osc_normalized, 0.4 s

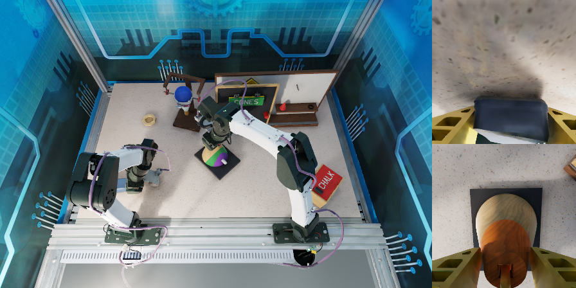R 327 7 135, 20 19 -96, 69 -73 0, 41. L 200 350 17, -7 49 -87, -99 -16 -1, 51. Camera -158 -4 961, 50 0 -87, -1 -100 -1

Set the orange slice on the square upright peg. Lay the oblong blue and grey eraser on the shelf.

[-0.052, -0.056, 0.080, -0.035, 0.041, 0.000, -0.26, 0.000, 0.000, 0.000, 0.000, 0.000, 0.000, 0.04]
